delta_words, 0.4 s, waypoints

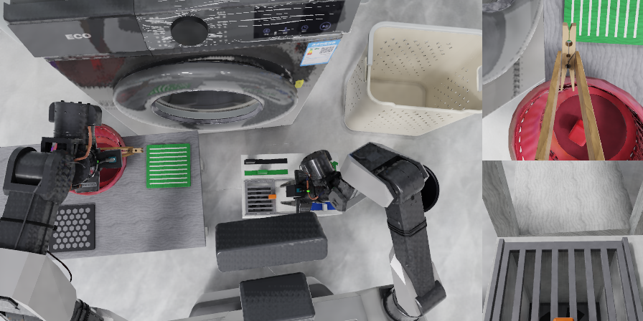R 124 1048 85, -58 82 0, -2 -1 100, 35. L -310 733 136, -25 93 25, 6 28 -96, 32. Camera 1400, 0 99 17, 100 0 0

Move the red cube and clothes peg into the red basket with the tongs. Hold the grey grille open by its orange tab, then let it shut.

R near 1 tipaway 0 open 1 L left 81 down 1 away 10 tipnear 10 cw 23 tipleft 19 close 21
